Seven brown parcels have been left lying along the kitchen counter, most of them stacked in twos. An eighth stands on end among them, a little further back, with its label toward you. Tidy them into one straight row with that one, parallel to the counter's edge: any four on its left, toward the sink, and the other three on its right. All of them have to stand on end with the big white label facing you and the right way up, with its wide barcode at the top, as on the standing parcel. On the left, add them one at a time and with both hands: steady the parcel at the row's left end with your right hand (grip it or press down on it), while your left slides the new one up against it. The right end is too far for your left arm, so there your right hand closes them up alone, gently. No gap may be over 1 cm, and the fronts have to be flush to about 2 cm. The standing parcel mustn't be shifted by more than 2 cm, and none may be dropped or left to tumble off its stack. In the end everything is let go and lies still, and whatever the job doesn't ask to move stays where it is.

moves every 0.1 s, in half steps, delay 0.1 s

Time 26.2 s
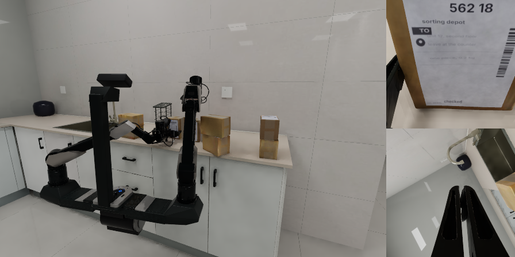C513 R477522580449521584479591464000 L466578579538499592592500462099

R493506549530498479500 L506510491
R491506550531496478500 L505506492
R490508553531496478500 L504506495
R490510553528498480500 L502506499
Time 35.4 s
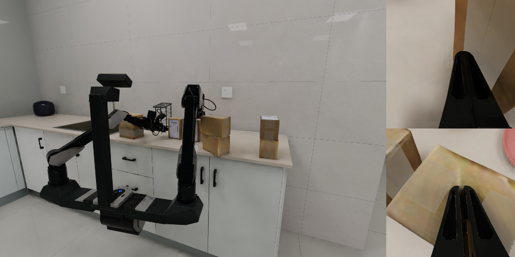C513 R500556570491546588599499511000 L461581591578530555558501418000

R500524496491500501500 L520500483
R500524496492500503500 L517500485
R500524496492500503500 L517500485
R500524496494500501500 L520500483
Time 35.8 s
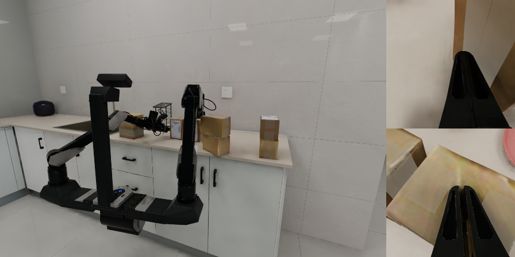C513 R500556570491546588599499511000 L463581589578530555558501418000

R500524496493500500500 L522500482
R500524496491500501500 L520498483
R500524496491500501500 L517498485
R500524496491500501500 L512498488
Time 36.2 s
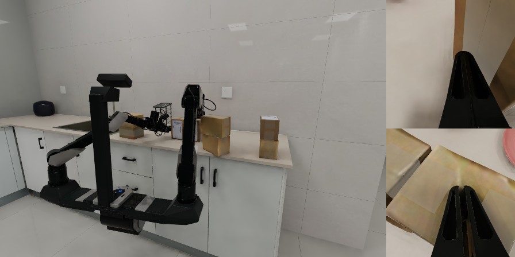C513 R500556570491546588599499511000 L466581587578530555557501418000

R500524496492500503500 L508500490
R500524496492500503500 L508498490
R500524496491500501500 L508500490
R501524494491502501500 L508500490
R500524496492500503500 L506500491
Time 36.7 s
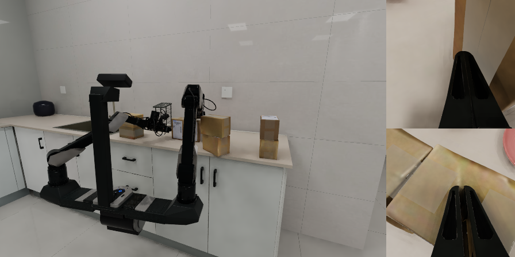C513 R500556570491546588599499511000 L466581587578530555558501419000

R500524496493500500500 L506500491
R500524496493500500500 L506500494
R500524496492500503500 L506500494
R500524496492500503500 L504500495
R500524496491500501500 L504498495
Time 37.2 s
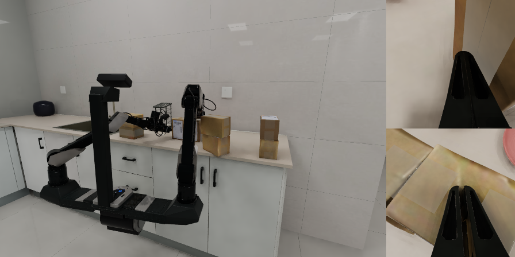C513 R500556570491546588599499511000 L466581587578530555558500419000

R500524496491502501500 L502498496
R500524496492502503500 L502498496
R500524496493500500500
R500524496493500500500
R500498496492500503500 L488498503
R500474496492500503500 L474498507
R491458496498500501500 L452492499
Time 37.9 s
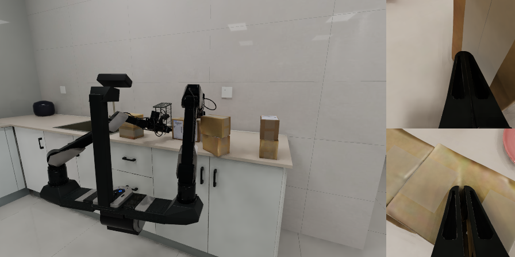C513 R500556569491551586599500511000 L466581585579531553556499417000

R481442500510500501500 L433484494
R456432501522496501500 L430478497502494503500
R433424499532490502500 L435478498502494503500
R436424500533490503500 L449486501
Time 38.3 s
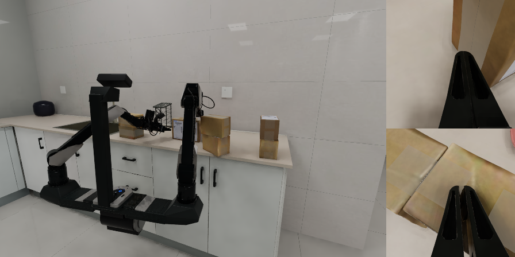C513 R493553568488548587599502513000 L457577580579531553555500417000

R436436500531486504500 L459482509505500504500
R429442504531482504500 L463474516509504506500
R419448506529480505500 L462468521509502506500
R417452502530478507500 L454450521514506508500
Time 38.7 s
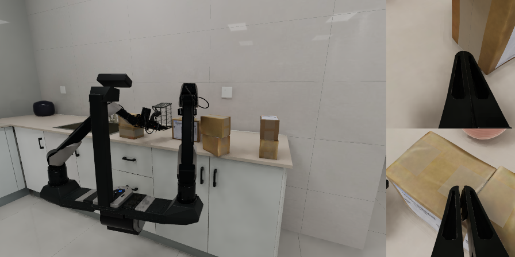C513 R481550569478537590597503523000 L453573579581531550551505414000

R416456498530476510500 L449440517518510510500
R424462495527478509500 L446436519517508508500
R429462488525478510500 L446434515516506507500
R432466481523478511500 L445436510515504505500
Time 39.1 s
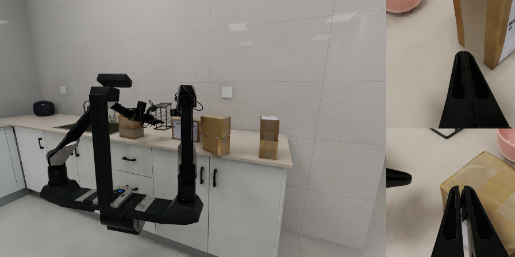C513 R466549568463525589593505537000 L446562577585531544540518410000

R432468478522478512500 L443432507515504505500
R456464485520486509500 L455456511509500504500
R458464481518486510540 L457458510508496502500
R449462475520482513540 L452456502509496504500
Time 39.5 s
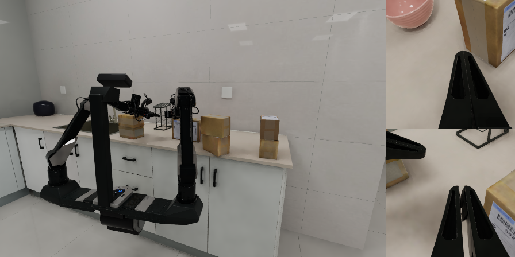C513 R457549564452518586588508547011 L440552576586529542536525410000

R436464469522480517540 L442442498511494503500
R459464479517488513540 L455452504507494500500
R457468491515488509540 L456458501503488498500
R448464499520486509540 L448460497502484499500
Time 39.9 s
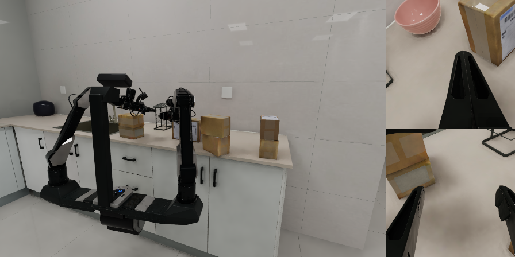C513 R448550561443510582582512556075 L434543573586527544536529411000

R434468501521484511531 L442446489502482496500
R456470501515488509517 L457456496502486496500
R452474511516490507505 L459466495500482496540
R443472521520490506500 L454474491496476493540
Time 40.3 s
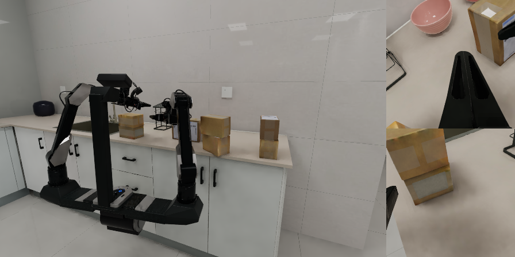C513 R439551562437505577577512563105 L427534570582524552545528415010

R427478526520486506500 L448462480496474490540
R451478519517492504500 L459464488500482493540
R452478518517492504500 L462472488500484493540
R443476521519492505500 L455482488496478490540
